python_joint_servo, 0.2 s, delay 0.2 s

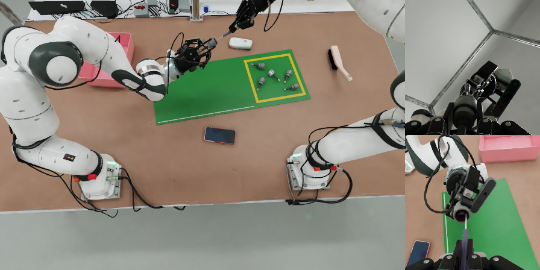R joints 19 -4 9 -112 40 114 -74, 448 -124 424, -11 60 -79, 99 -1 -14, 10. L joints -20 29 -22 -126 -140 85 34, 429 -41 366, 17 -82 54, 63 51 58, 30. Camera -174 26 1018, 31 -2 -95, -4 -100 1
right.servo_j([0.333, -0.076, 0.150, -1.948, 0.707, 1.986, -1.286])
right.gripper.move(0.010)
left.servo_j([-0.352, 0.513, -0.381, -2.196, -2.444, 1.481, 0.594])
left.gripper.move(0.030)

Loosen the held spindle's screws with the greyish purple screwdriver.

right.servo_j([0.351, -0.161, 0.158, -2.068, 0.734, 2.114, -1.463])
right.gripper.move(0.000)
left.servo_j([-0.315, 0.514, -0.421, -2.193, -2.425, 1.506, 0.274])
left.gripper.move(0.000)
